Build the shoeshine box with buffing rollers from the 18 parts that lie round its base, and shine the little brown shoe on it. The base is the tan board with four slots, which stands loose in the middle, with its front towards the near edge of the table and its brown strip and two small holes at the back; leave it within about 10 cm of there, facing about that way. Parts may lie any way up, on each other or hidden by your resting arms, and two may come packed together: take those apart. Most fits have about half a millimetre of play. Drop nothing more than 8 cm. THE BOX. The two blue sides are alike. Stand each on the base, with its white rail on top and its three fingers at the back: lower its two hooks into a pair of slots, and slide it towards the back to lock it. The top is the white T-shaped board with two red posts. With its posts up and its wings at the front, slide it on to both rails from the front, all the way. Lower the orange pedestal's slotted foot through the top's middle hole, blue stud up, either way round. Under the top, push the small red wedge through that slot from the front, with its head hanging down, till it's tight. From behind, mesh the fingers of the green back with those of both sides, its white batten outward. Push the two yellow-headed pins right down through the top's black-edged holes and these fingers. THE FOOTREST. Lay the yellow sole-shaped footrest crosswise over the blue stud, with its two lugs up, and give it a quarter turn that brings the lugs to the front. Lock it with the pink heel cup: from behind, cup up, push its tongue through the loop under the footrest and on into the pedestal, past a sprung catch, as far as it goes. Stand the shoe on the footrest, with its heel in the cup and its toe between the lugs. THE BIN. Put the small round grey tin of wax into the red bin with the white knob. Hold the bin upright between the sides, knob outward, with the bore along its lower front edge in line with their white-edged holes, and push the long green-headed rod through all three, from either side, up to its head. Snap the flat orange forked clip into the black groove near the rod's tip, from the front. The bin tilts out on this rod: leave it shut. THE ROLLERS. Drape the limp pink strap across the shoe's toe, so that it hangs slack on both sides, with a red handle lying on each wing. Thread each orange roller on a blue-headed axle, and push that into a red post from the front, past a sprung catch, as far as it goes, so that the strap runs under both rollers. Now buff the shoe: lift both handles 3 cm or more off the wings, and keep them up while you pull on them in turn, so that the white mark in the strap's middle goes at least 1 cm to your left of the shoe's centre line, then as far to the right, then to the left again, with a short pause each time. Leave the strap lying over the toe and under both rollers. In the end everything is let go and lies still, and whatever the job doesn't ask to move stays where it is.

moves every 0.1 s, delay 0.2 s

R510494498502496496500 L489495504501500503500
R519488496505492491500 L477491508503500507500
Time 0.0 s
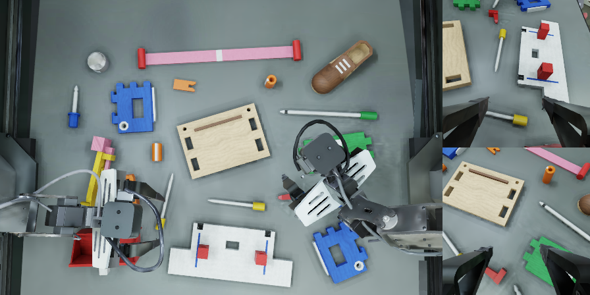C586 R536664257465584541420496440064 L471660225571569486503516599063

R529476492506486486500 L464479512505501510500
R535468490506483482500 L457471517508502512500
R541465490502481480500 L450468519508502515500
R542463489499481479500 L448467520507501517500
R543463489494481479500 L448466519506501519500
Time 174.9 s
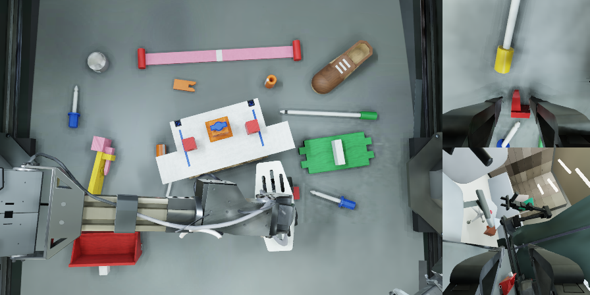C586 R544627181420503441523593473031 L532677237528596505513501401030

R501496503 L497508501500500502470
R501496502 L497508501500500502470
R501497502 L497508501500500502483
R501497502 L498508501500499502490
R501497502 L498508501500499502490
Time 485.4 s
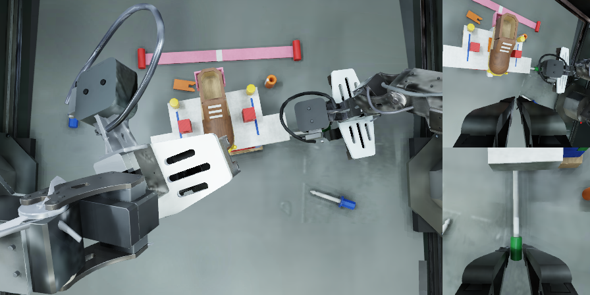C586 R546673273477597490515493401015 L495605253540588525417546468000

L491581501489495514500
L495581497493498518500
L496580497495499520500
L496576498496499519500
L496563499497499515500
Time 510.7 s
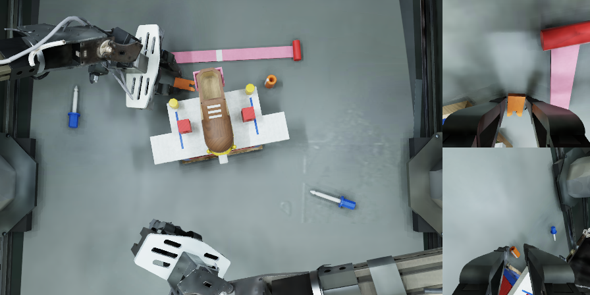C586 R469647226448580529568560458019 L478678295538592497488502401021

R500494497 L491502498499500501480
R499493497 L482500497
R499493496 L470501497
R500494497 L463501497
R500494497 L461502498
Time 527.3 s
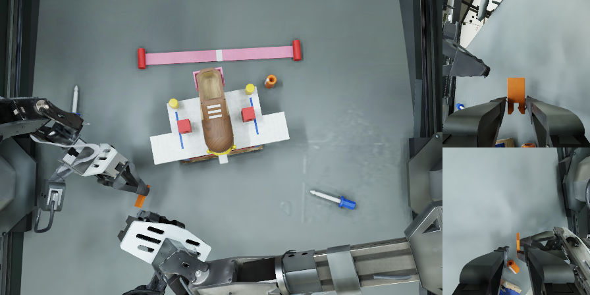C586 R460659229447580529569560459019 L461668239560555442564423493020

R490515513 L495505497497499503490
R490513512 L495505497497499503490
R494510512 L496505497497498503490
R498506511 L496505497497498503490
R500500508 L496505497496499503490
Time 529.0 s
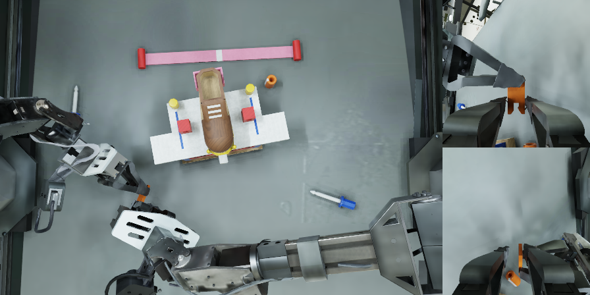C586 R456667233450581530570559460019 L462668239560555442564423493020

R501497499 L496506497497498503490
R500497499 L496506497497498503490
R500497499 L496506498497498503490
R500497499 L495505497497499503490
R500496499 L495505497497499503490
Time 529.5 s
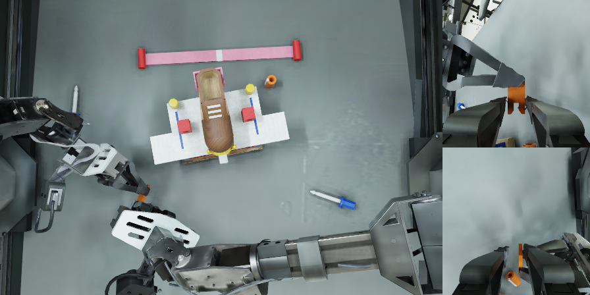C586 R456667233450581530570559460019 L462668239560555442564423494020

R500497499 L496506497497499503490
R501496499 L495506497496498503490
R500497499 L496506497497498503490
R500497499 L496505497497499503490
R500497499 L495506497497499503490
R501498499 L495506497497499503490
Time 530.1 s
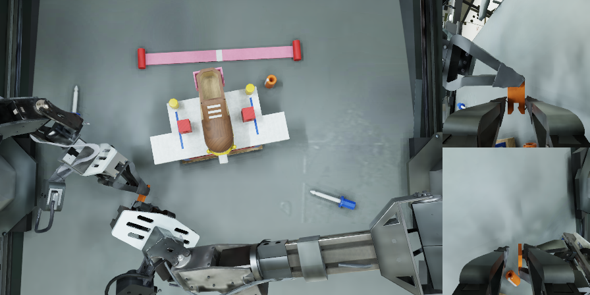C586 R456666233450581530570559460019 L462668239560555442564423494020

R500497499 L495506497497498504490
R500497499 L496506497497498503490
L495506497496498503490
R501498499 L495505497497499503490
R500498499 L495506496497499504490
R500498499 L495506497497499503490
R500498499 L495506497497498503490
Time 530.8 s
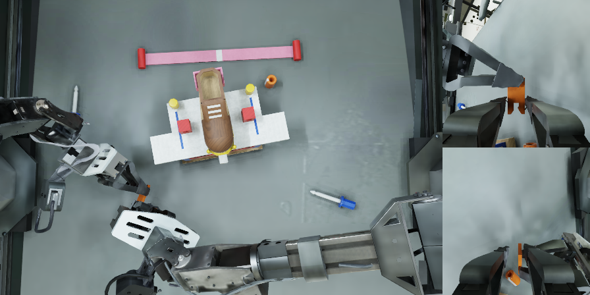C586 R456666233450581530570559460019 L462668239560555442564423493020

R500498499 L495506497497498503490
R499494501 L496506497497498503490
R498490503500500502500 L495506497496499504490
R498490503 L495506497497499504490
R498492502 L495506497497498504490
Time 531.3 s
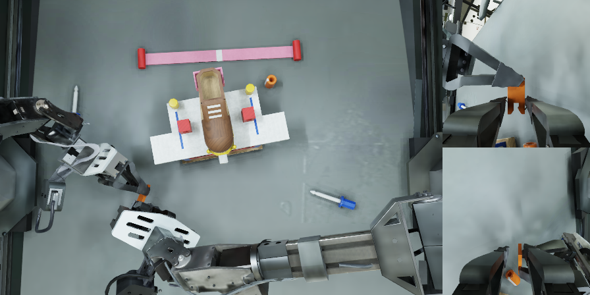C586 R456666233450581530570559460019 L462668239560555442564423493020

R500501500500500500500 L496506497497498503490
R502508497500500498500 L496505497497498503490
R502507497500500499482 L496505497497499503490
R501506497501500499482 L495506497496499503490
R500506499500500499493 L495506497496499503490
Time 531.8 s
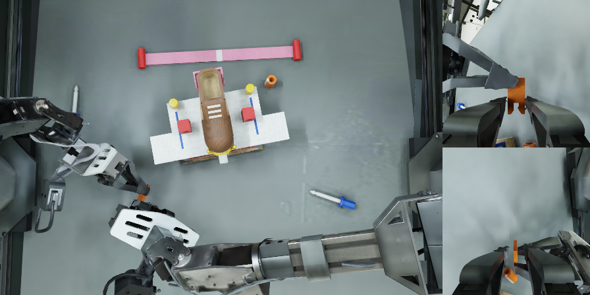C586 R456664233449581530570559460013 L462668239560555442564423493020

R500506499 L495505497497499503490
R500505499 L495506497497498503490
R500506498 L496506497497499503490
R500506498 L496506497497499503490
R500506498 L495506496496499503490
R500506498 L495506497497498503490
R500506499 L495506496497499503490
R500506498 L496506496496499503490
R500505498 L496506497497498504490
R500506498 L495506496497499504490
R500506498 L495506497496499503490
R500505498 L495506497496498503490
R500506498 L495506497497499503490
R500505499 L496505497497499503490
R500505498 L495506497497499503490
R500506499 L495506497497499503490
R500505498 L495506497497499504490
R500506498 L495506496497499504490
R500506498 L495506497497498503490
R500506498 L495506497497498503490
R500506498 L495506497497499503490
R500505498 L495505497497499503490
R500505499 L495506497497498503490
R500505499 L495506496497499503490
R500506499 L495506497497499504490
R500506499 L495506498497498503490
R500505499 L495506497497498503490
R500506499 L495506497497499503490
R498505498501499500497 L496505497497499503490
R498507498 L495506496497499503490
R498506499 L495505497497499503490
R498505499 L496506497497499503490
R499504499 L496505497497498503514
R499503499 L496505497497498503512
R499503499 L496505497497499503510
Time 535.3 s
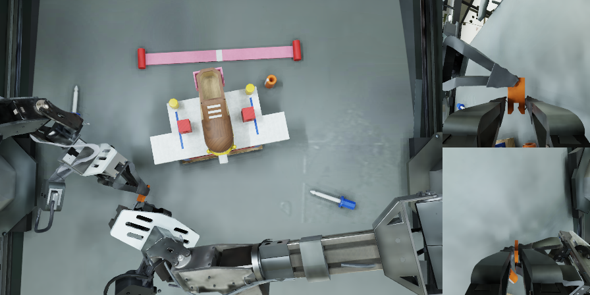C586 R456665233449581530570559460004 L461668239560555442564423493021

R499503499 L496505497497499503500
R499503499 L487498505496498503500
R499503499 L478490513496498503500
R499502499 L480479522504502497500
R499502499 L487473525512508491500
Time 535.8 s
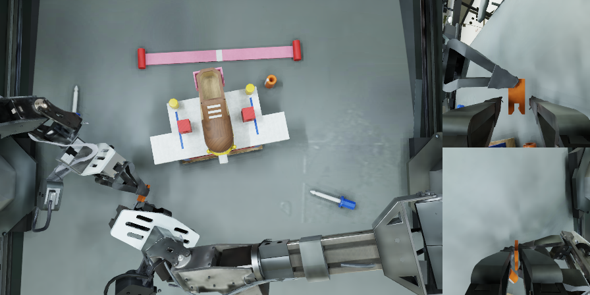C586 R456665233450581531570559460004 L460666240559555441563423492031

R499502499 L498469521521515485500
R499502499 L506468520526518482500
R506498500503496495497 L509472516528522482500
R513494500506492489497 L510476516529524484500
R524494504509486480497 L511484516528526486468
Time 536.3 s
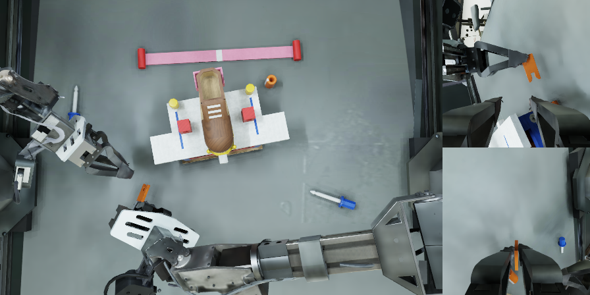C586 R456665233450581531571559461004 L459652250560558446540419458031

R530492506510482474497 L512488516527527488468
R536496507507479469497 L511493515527529490482
R539500507504478467497 L511495515527530492500
R536502509501479469497 L511497515527531493500
R532504513498481472497 L511498515526532494500
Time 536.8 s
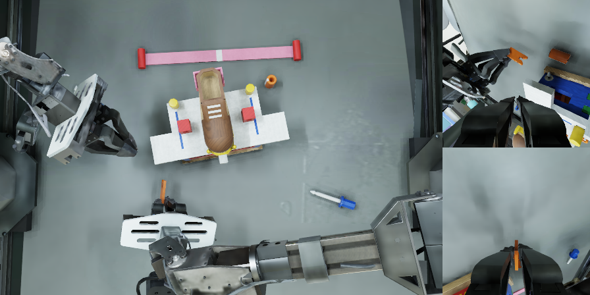C586 R468668234474591532595530492004 L464643258553569451494445417000

R522513516497488482497 L511500516526533494500
R515521519498494489497 L511501516525533495500
R509518513499498494497 L512501517525533496500
R507513506500499496497 L513501517525534497500
R504505500500500498497 L513502518524534498500
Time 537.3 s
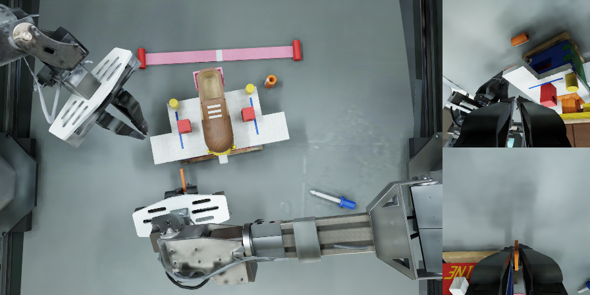C586 R479671239495596528599501514004 L469640265539583460444486418000

R502501496500500500497 L514502519524535499500
R502501497 L515503521524536500500
R502501497 L516504523525536501500
R503502497 L515510522522532503500
R503501498 L515515521519528503500
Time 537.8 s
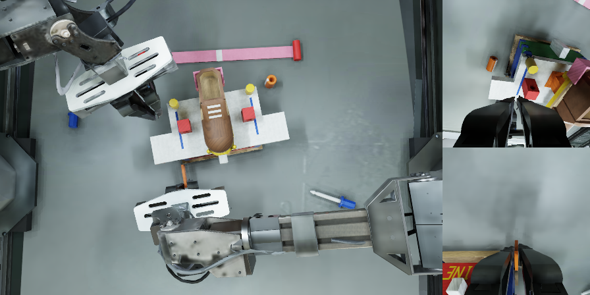C586 R479672240495596527599501514004 L475638272525594477409514462000

R503502498 L510523514512518503500
R503501497 L504529508506509503500
R503501497 L502523504502503502500
R504501497 L499516502
R504502497 L500506500
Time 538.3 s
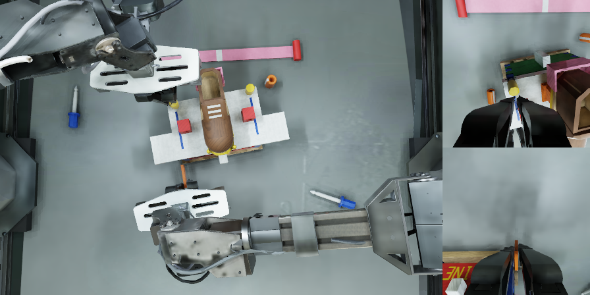C586 R478672240495596527599501514004 L479643277517598491402517496000

R504501497 L500501501500501500500
R503501497
R503501497 L502502501
R502500497 L502502501
R502500498 L502502501
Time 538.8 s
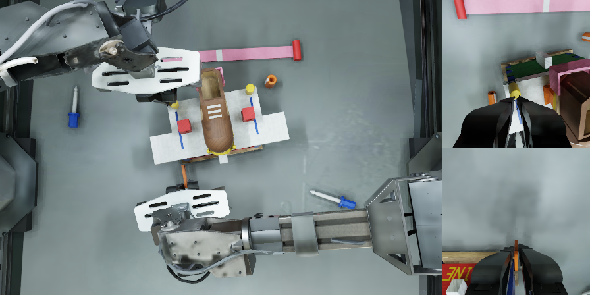C586 R479672240496596527599501514004 L479644277516598491401516498000

R502500498 L502502501
R502500497 L501503501
R502500498 L502502501
R502500498 L502502501
R502499499 L502502501
R502500498 L502502501
L502502501
L502502501
L502502501
L501503501
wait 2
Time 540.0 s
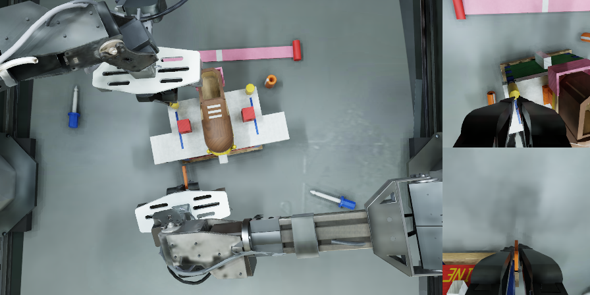C586 R479673239496596527599500514004 L479644277517598491401517498000

hold
hold
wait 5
R498502502499499499497 L498507499
R497503505 L498514497499501501500
R496503508 L494517497498501503500
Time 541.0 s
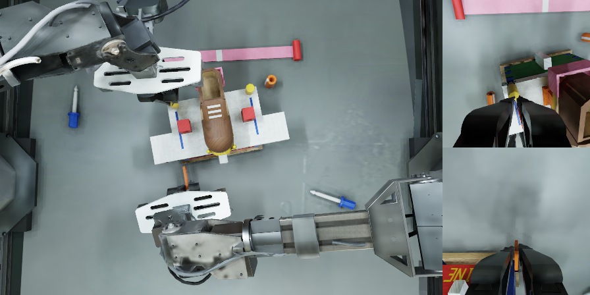C586 R479672239496596527599500514004 L480645278517598491401517498000

R495503509 L492515497498500505500
R497506511 L491514497499500505500
R500509511500500498497 L489516497498500506500
R501510511 L488518496498500506500
R500511510 L487520496498500507500
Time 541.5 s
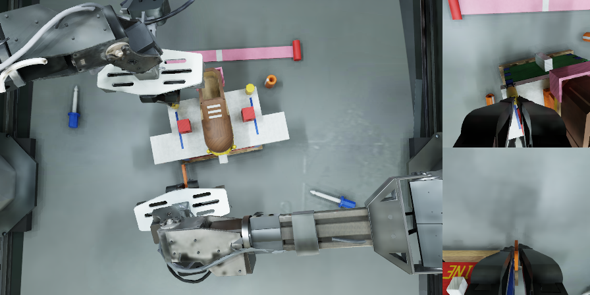C586 R479672241496596527599500515004 L480647278517598490401517499000

R500510508 L488518496498500507500
R500509507 L488518496498500507500
R498505504500500500497 L488518496498500506500
R497502502 L488518496498500506500
R498502503 L488518496498500507500
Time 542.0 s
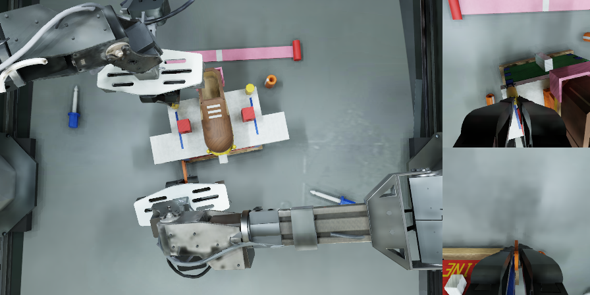C586 R479672242496596527599500515004 L480647278517598490401517499000

R498503502 L488518495498501506500
R497503503 L488518496498500506500
R497503502 L488518496498500507500
R498503503 L488518496498500506500
R498503502 L488518496498500506500
R498503502 L488518496498500507500
R498504503 L487519496498500507500
R498505503 L488518496498500506500
R498504502 L488518496498500507500
R499504502 L488518495498500507500
R499503503 L488518495498500507500
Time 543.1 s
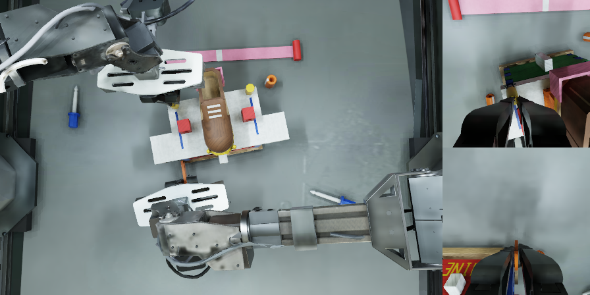C586 R479672242496596526599500515004 L480647278517598490401517499000

R499503502 L488518497498500506500
R499503503 L488518497498500506500
R499503503 L488518496498500507500
R499503503 L488518496498500507500
R499503503 L488518496498500507500
R500504503 L488518496498500506500
R499503502 L488518497498500506500
R499501501 L488518496498500507500
L488518496498500507500
L488518496498500506500
L488518496498500506500
L488518496498500507500
L488518496498500507500
R500501503501500501497 L488518496498500507500
R501501505 L487518497498500506500
R503502506501501501497 L488518497498500506500
R504501507 L488518496498500506500
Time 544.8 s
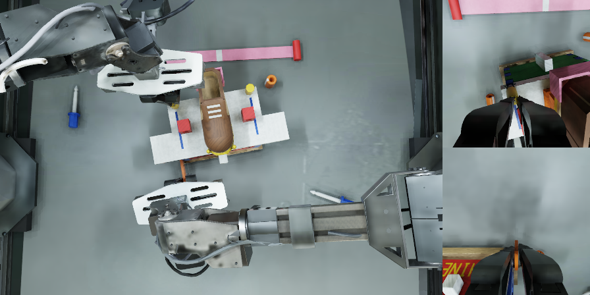C586 R478673243496596527599500515004 L480647278517598490401517499000

R505500507 L488518496498500506500
R505499506 L488518496498500507500
R505499508 L488518496498500507500
R505499508 L488518496498500507500
R504501509 L488518497498500506500
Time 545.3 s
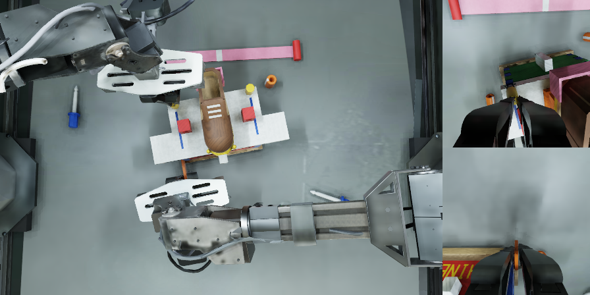C586 R478674244495596527599501516004 L480647278517598490401517499000

R503503509501501498497 L488518497498500506500
R502504511 L488518496498500507500
R502505510 L488518496498500507500
R502505509 L488518495498500507500
R501504510 L488518496498500506500
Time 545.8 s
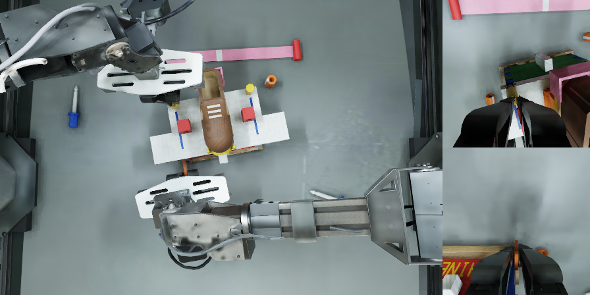C586 R479674245495596527599501515004 L480647278517598490401517499000

R501504512 L488518497498500506500
R501504513 L488518496498500507500
R502504515 L488518496498500507500
R502504516500503499497 L488518496498500506500
R503504518500503499497 L488519496498500507500
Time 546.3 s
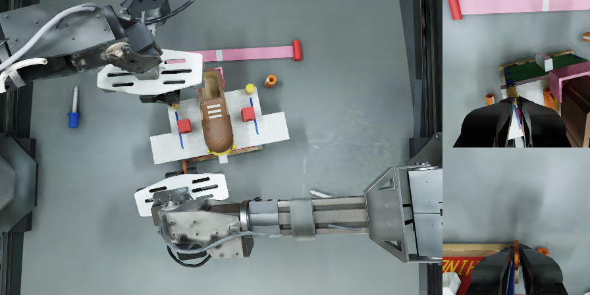C586 R478674246495596527599500516004 L480647278517598490401517499000

R503504521501504499497 L488518496498500507500
R503504523501504499497 L488518496498500507500
R503504525501505499497 L488518496498500506500
R503504527501505499497 L488518497498500506500
R503504527502505499497 L488518496498500507500
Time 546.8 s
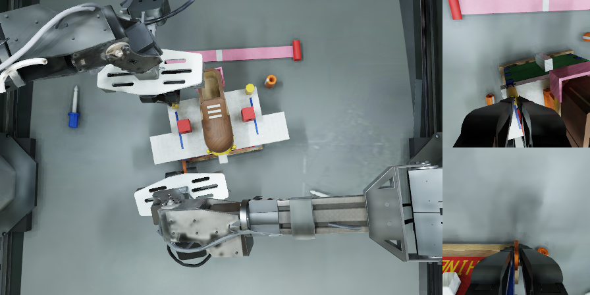C586 R478674246495596527599500516004 L480647278517598490401517499000

R503503528502505500497 L488518496498500507500
R504504524502504499497 L488518496498500506500
R504504527502504499497 L488518496498500506500
R504504529502505499497 L488518496498500507500
R505504531502505499497 L488518497498500506500
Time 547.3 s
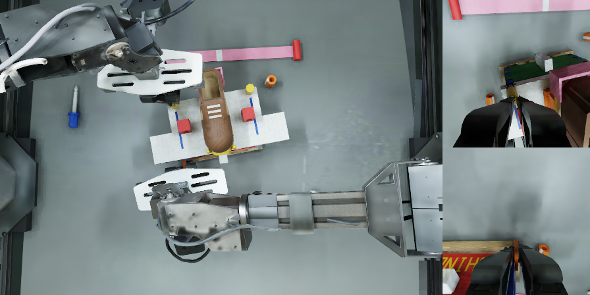C586 R478674248496596527599501514004 L480647278517598490401517499000

R505505533502506499497 L488518496498500507500
R505504536502506499497 L488518496498500506500
R505503535502506499497 L488518496498500507500
R505503538502507499497 L488518496498500506500
R506504540503507499497 L488518496498500507500
R505503541503507499497 L488518496498500507500
R506503544503508499497 L488518496498500506500
R506503546503508499497 L488518497498500506500
R507503548503508499497 L488518496498500506500
R506503548503508499497 L488518495498500507500
R507503548503508499497 L487518496498500507500
R506503545503508499497 L488518496498500506500
R506503543503507499497 L488518496498500506500
R506503540503507499497 L488518496498500507500
R505503538503506499497 L487518496498500507500
R505503536503506499497 L488518496498500507500
R505504534503506499497 L488518496498500507500
R504504532503505499497 L488518496498500506500
R504504529502505499497 L488518496498500506500
R505504528502504499497 L488519496498500507500
R504504525502504499497 L487518496498500507500
R504504523502504499497 L488518496498500507500
R503504521502503499497 L488518496498500507500
R503504520502503499497 L488518496498500506500
R504505518502503499497 L488518496498500506500
R503505516 L488518496498500506500
R503504514502502499497 L488518496498500507500
R503504512 L488518496498500507500
R502504508501501499497 L488518495498500507500
R502504507 L488518496498500506500
R502505504501500499497 L488518496498500506500
R502505502 L488518496498500507500
R502505500501499499497 L488518495498500507500
R502505499 L488518496498500506500
R502505498 L488518496498500506500
R502502499 L488518496498500507500
R502501500 L488518496498500506500
L488518496498500506500
R502502499 L488518496498500506500
R501501499 L488518496498500507500
R502501499 L488518496498500507500
R502501499 L488518496498500506500
R501502499 L488518497498500506500
R501502500 L488519496498500507500
R502501499 L487518496498500507500
R502501499 L489518496498500506500
R501501499 L488518496498500506500
R502502500 L488518496498500507500
R502501500 L488518496498500506500
R502501499 L488518496498500507500
R502501499 L488518496498500507500
R501501499 L488518496498500506500
L488518496498500506500
R502502499 L488518496498500507500
L488518496498500506500
R502502499 L488518496498500506500
L488518496498500506500
R501501499 L488519496498500507500
L488519495498500507500
R501502500 L488518496498500506500
L488518496498500506500
R500502499 L488519496498500506500
R500504498 L488520496498499506500
R500504498 L488519496498499506500
R500503499 L488519496498499506500
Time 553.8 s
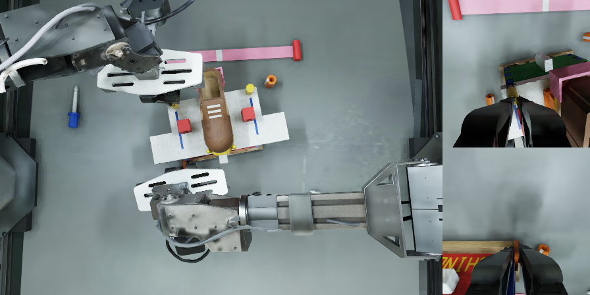C586 R478674248496596528599500515004 L480647278517598491401517499000

R500503498499499500514 L494509498499500503500
R500503499500499500513 L501497500500500500500
R501503499500500500509
R501504500
R501489495499500500500 L499503499
